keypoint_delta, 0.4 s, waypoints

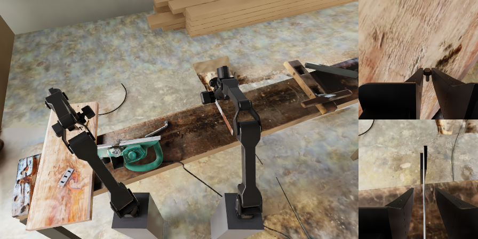R 169 910 734, -12 89 44, 97 1 23, 29. L -509 890 551, -7 99 10, 77 -1 64, 9. Camera 947, -2 83 55, 100 3 0

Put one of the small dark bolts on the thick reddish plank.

R498507505495499499504499501 L501506500491500495505500507
